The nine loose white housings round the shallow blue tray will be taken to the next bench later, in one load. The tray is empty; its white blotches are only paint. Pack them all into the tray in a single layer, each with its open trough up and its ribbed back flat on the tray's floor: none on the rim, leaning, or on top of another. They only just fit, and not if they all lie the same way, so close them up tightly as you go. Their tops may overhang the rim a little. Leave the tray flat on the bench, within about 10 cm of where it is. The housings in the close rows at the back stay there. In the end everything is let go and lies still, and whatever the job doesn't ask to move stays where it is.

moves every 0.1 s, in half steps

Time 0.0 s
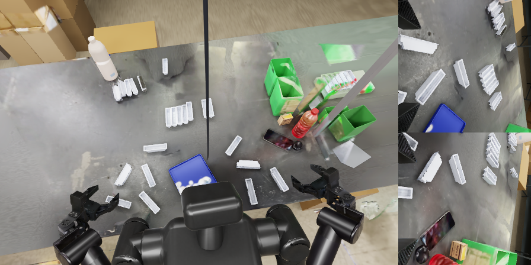C563 R610760333465558574589497545103e585742218 L396763316530557576594497465104e435745209

L507510511499508510500
L514520521498514520500
L525532534495528536500
L532540541493540552500e426456475
L536542541491550557500e401446483
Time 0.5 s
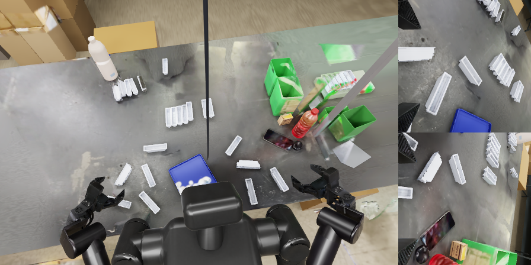C563 R610760333465558574589497545103e585742218 L400769325526568569580525445104e424739208

L537546533485556557500
L535540535487560555487
L531536537487564555487
L527536535485566551478
L527534535486568549483
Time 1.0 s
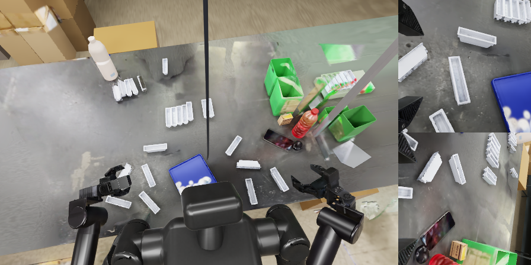C563 R610760333465558574589497545103e585742218 L407779334519586547521543412086e397726218

L525532536484570547479
L525530538482572543485
L520528542481574538479
L520524542483566531484
L499508532490542523490
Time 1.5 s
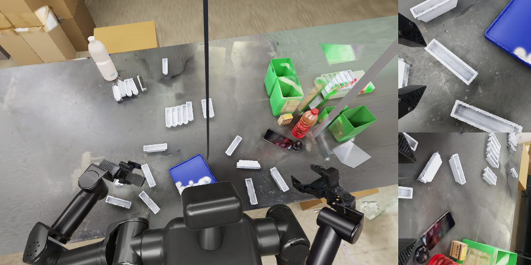C563 R610760333465558574589497545103e585742218 L414789340511597521455524414059e378709248

L497504538492542519486
L507504535493536513488
L523506554491546513491
L529518559487558515500
L542524572485558509500
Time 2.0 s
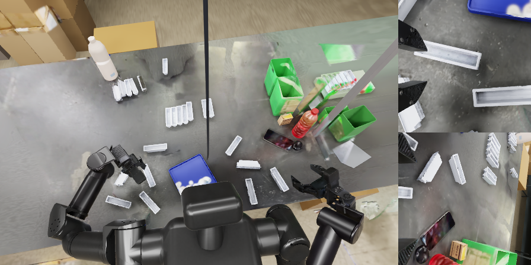C563 R610760333465558574589497545103e585742218 L416795345503600506423505437047e385720266

L533512561491540505500
L526504548496524504500
L510500525498512502500
L507498513e501492514
L502498504
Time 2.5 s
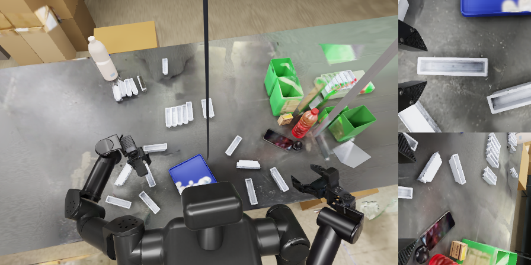C563 R610760333465558574589497545103e585742218 L421797354500600499411500455047e393724282

hold
hold
hold
L502516500
L502532498
L505544492
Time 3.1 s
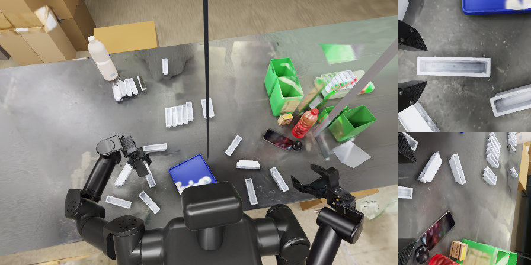C563 R610760333465558574589497545103e585742218 L421801354500600501411500455047e393724282

L505548490498502500500
L505540492
L503530494
L502516496500502500460
L502506496500502500460
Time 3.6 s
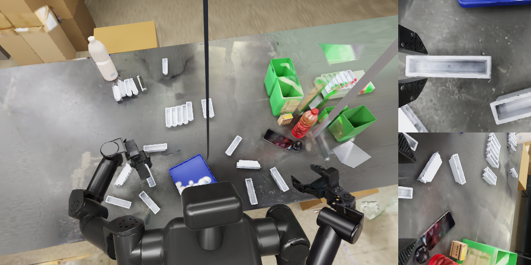C563 R610760333465558574589497545103e585742218 L421808354500600501410500456031e395726283

L502502496498500500463
L500504496498500500475
L500504498500500500475
L500504498500500500475
L500486496
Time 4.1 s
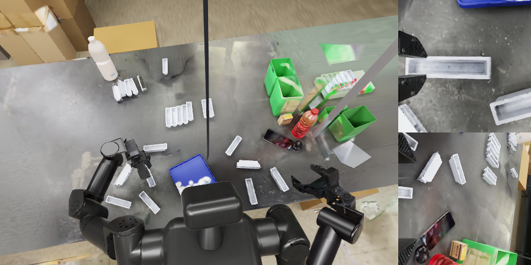C563 R610760333465558574589497545103e585742218 L422807354500600500410500456026e395726283

L500470496
L506438501
L512414501
L556428503
L594454500502498502490
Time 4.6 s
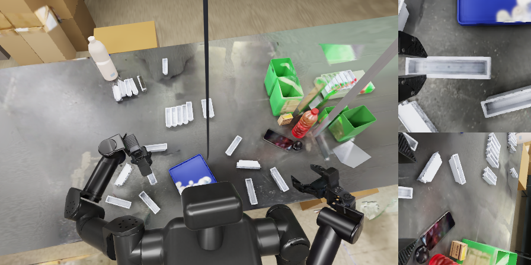C563 R610760333465558574589497545103e585742218 L428792353499600500411499454026e394724282

L627482493e522514520
L631498490500500498490e530516527
L611500492
L599502495
L567510496
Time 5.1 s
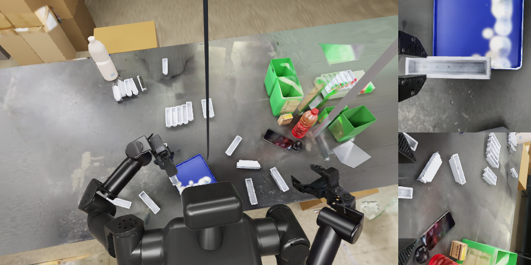C563 R610760333465558574589497545103e585742218 L455792351499600500412499453026e401729287

L540514498e505490516
L514508499e491482511
L498498502
L498496504
hold
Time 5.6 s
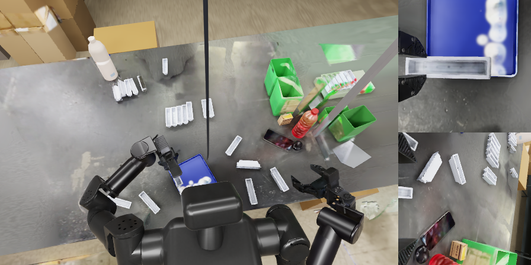C563 R610760333465558574589497545103e585742218 L459794351499600500411499454026e402728289

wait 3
L500518500
L500536498
L499548494
L503552494e500500500
L503540494e498496504
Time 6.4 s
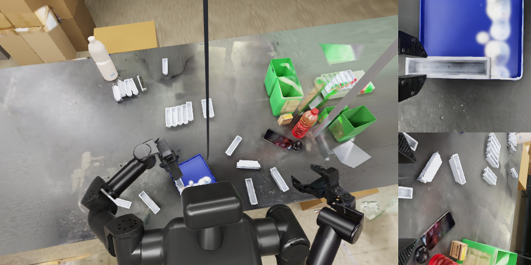C563 R610760333465558574589497545103e585742218 L459803351500600500411500454026e403729289

L496524500
L494516501
L492516497
L496510496
L496506496
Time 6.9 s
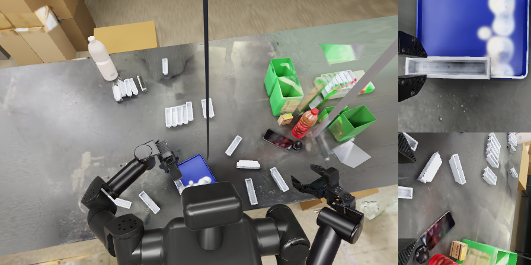C563 R610760333465558574589497545103e585742218 L458806351500600500411500454026e402729289

L500504498
L500504498
hold
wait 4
L500500500500500498514
L500500500500500498512
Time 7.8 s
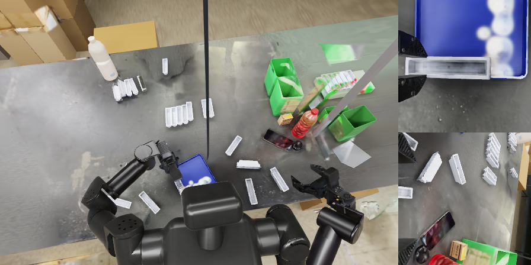C563 R610760333465558574589497545103e585742218 L459807351500600500411500454026e403729289

L498500498500500500510
hold
hold
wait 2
L498480500
L498460500
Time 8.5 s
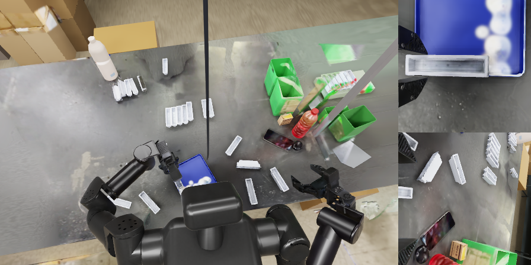C563 R610760333465558574589497545103e585742218 L458805350500600499411500454036e401728287

L478438482502492500500
L455426462502488500500
L424460429500482500505
L406492409500476500505
L395510394498474502508e415420394
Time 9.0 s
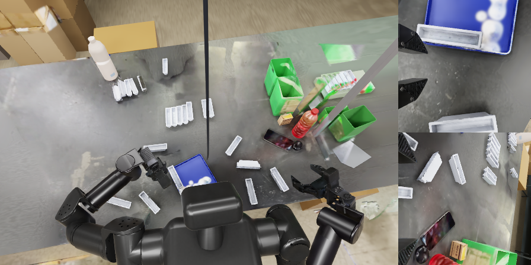C563 R610760333465558574589497545103e585742218 L443794336502600501420502440040e386718273

L393510392498474504506
L400512401496478504505
L410514408496484504500
L435518438498490504500
L461520460496494504500
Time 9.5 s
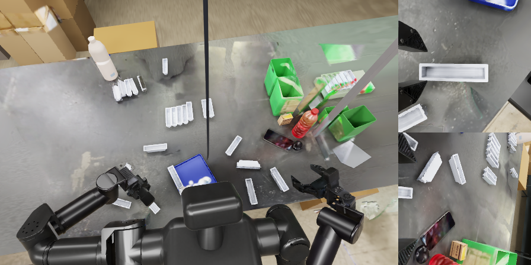C563 R610760333465558574589497545103e585742218 L424797317500600501430501429045e374696256

L488514481
L495506491
hold
hold
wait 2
L500518500
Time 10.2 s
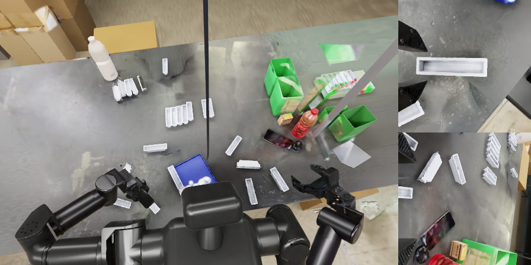C563 R610760333465558574589497545103e585742218 L422799315500600500430500428045e374695255

L502534500500502500500
L504540496
L506540497
L504532498
L506524499
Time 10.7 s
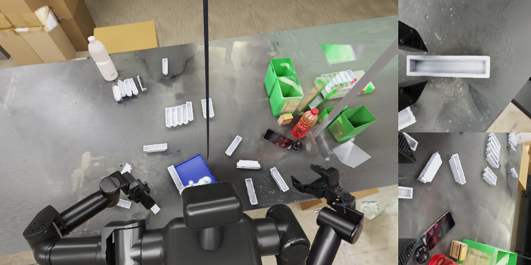C563 R610760333465558574589497545103e585742218 L422807315499600500430499429045e375701256

L504512498500502498460
L504504498500502498460
L500502500500500500465
L500500500500500500475
L500500500500500500475
L500500500500500500475
L500482500
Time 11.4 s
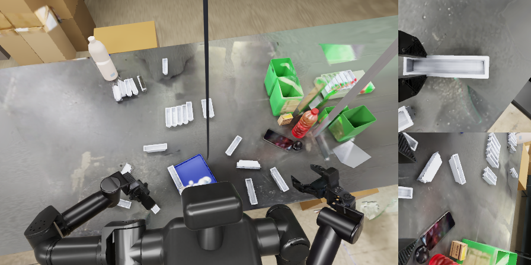C563 R610760333465558574589497545103e585742218 L423808315500600500429500429026e376702256

L500464500
L509428513502502502490
L516402524504504502490
L553422559508512501490
L581456585510518505490
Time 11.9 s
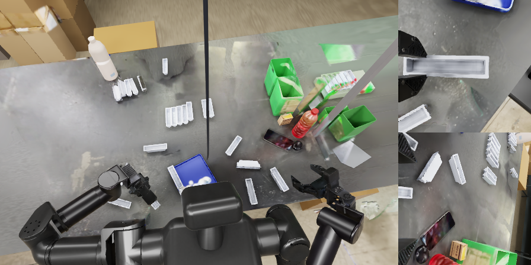C563 R610760333465558574589497545103e585742218 L426793318497600500427498432026e375698257

L614478596512524501490
L620482599512526499490e573622585
L618486597510524499490e584600594
L618486599510522501490
L604488590508518503490
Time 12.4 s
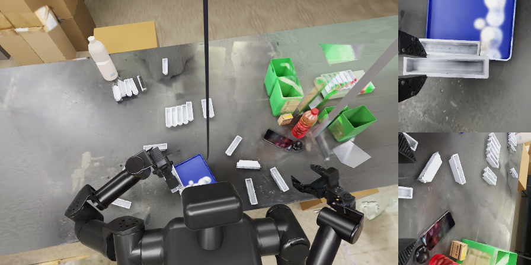C563 R610760333465558574589497545103e585742218 L455790343494599508414499449026e393725280

L595490581506514501490
L561500554504508500490e543498562
L537506531e519486540
L511502517
L505496509
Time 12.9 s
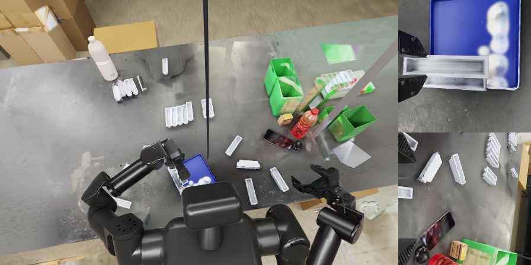C563 R610760333465558574589497545103e585742218 L466791352494599510411499453026e403727292

L502496504
L502496504
L502496504
L502498502
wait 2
L500518500500502498490
L500536500498500498490
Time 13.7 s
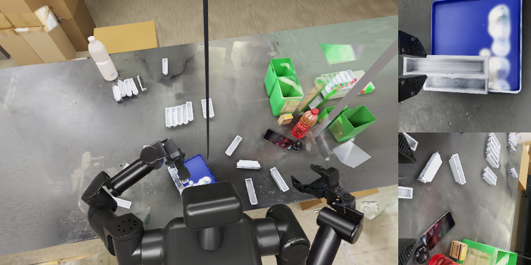C563 R610760333465558574589497545103e585742218 L466792353495599511411501454026e403727292

L495550493
L497554492
L497542492e498498500
L497528492e496492504
L492518499
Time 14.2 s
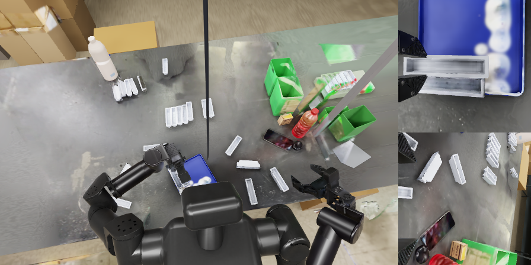C563 R610760333465558574589497545103e585742218 L466802352496599510411501454026e403728292

L494516501
L496512500
L498506498
hold
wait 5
L500500500500500500514
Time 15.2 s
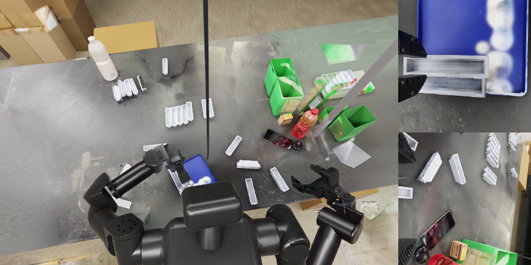C563 R610760333465558574589497545103e585742218 L465804352495599510411500453026e404728291

L500500500500500500512
L500500500500500500510
hold
hold
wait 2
L500480500
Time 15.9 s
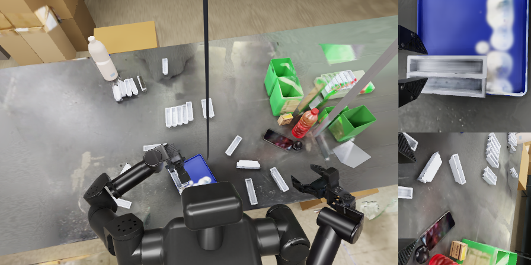C563 R610760333465558574589497545103e585742218 L465804352495599510411500454036e402727291

L500458500
L469436491500492498500
L436426478500484498500
L395458461500476498500
L376490445498470496500
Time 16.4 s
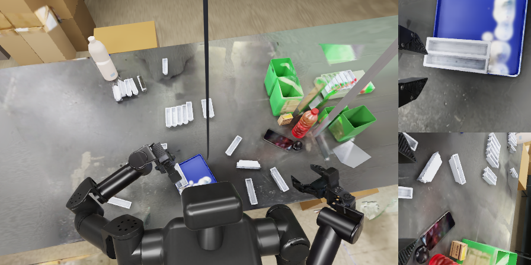C563 R610760333465558574589497545103e585742218 L452792346497600509418503443036e391720282

L361508433496464498500
L363508434496462500500
L364508432494462499506
L362508431494460499506
L359506433494460499507
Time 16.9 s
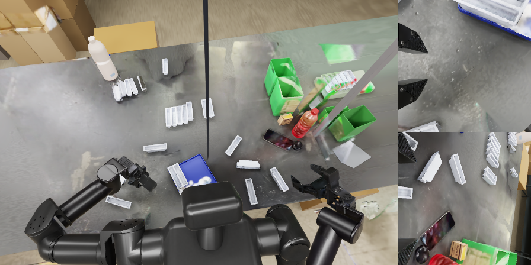C563 R610760333465558574589497545103e585742218 L423794332499600506439504421040e376702261

L362506431494460499500
L357506433494462501500
L356506431492466503500
L369508438494472503500
L382510445496476502500
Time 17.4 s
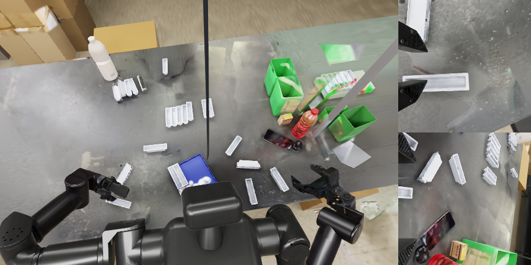C563 R610760333465558574589497545103e585742218 L388796315501600501468502405044e373678249

L423514459496486502500e504464498
L452518476498492502500e501484506
L485514485
L495506491
hold
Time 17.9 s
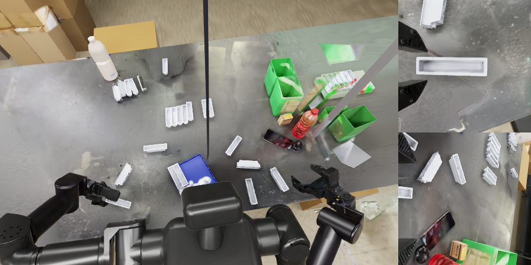C563 R610760333465558574589497545103e585742218 L379798311500600500473500404044e374675249

hold
L502516500
L502532500
L502542500500502500500
L502542500
L502532498
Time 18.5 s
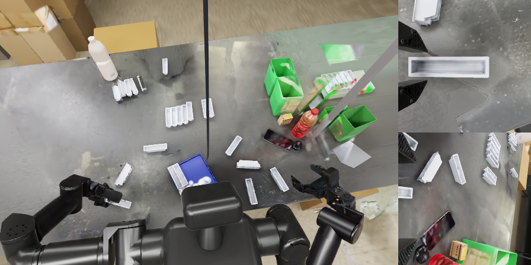C563 R610760333465558574589497545103e585742218 L379806311500600500472500404044e373680250

L502524498
L500514500498500500460
L502506500498500500460
L500500502500500500466
L500500502500500500473
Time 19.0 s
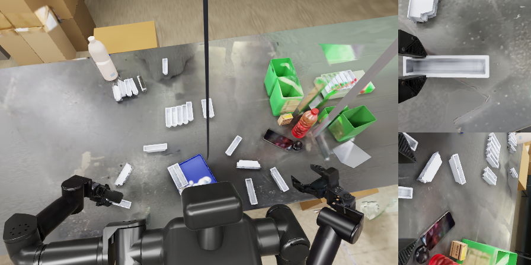C563 R610760333465558574589497545103e585742218 L379808311500600500472500404028e373682251

L500500502500500500473
L500500502500500500473
L500480500
L500460500
L513424509502504502490
L526400518502506502490
L567426542504516502490
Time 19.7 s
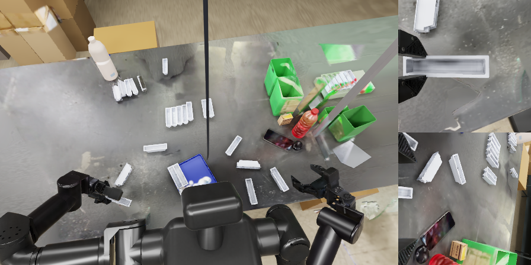C563 R610760333465558574589497545103e585742218 L384794313499600499469499405028e374676249

L599462559506524503490
L633486564506530499490
L635492566506532501490
L639494567506534499490
L641494567506536499490
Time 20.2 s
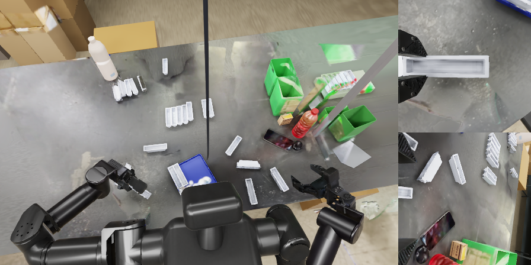C563 R610760333465558574589497545103e585742218 L413791327495600502444499417028e375695257

L638492569508538499490
L642492569508538499490e560644566
L638492569506536501490e575630577
L643496565504534498490
L639492567504532500490
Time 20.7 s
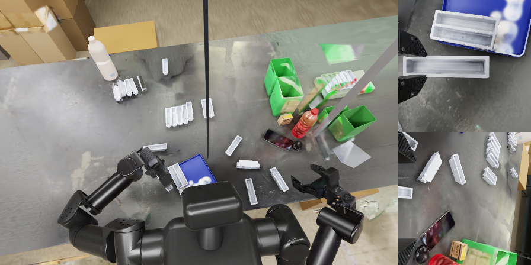C563 R610760333465558574589497545103e585742218 L443790341494600507422500438028e389723273

L636488568504530500490
L625490563504524500490
L609494558504520500490e573502587
L575502539502512500490e545486562
L540504526
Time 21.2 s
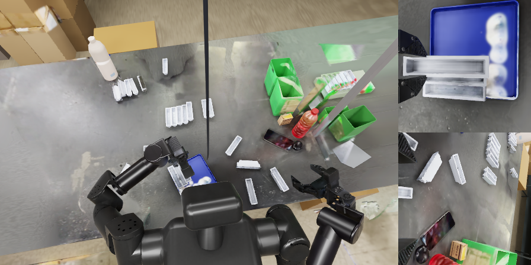C563 R610760333465558574589497545103e585742218 L470790354495599510411500454028e407729294

L515504513
L506502505
hold
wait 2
L500518502
L500536502502500502490
